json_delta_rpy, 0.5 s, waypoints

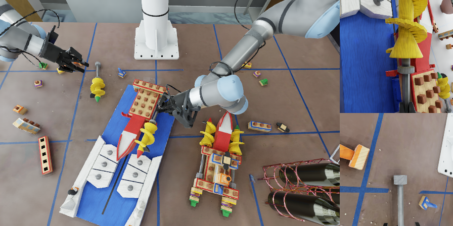R 239 -362 74, -2 68 -73, -21 71 67, 44. L 508 9 118, -13 -71 -70, -36 -62 70, 12. Camera 795 8 705, -42 7 -91, 6 100 5

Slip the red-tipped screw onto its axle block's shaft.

{"right": {"position": {"x": 0.0, "y": 0.1, "z": 0.1}, "rotation": {"roll": -0.1, "pitch": 0.1, "yaw": 0.1}}, "left": {"position": {"x": -8.0, "y": 3.3, "z": -1.2}, "rotation": {"roll": 0.0, "pitch": -0.1, "yaw": 0.2}, "grip": 0.00}}
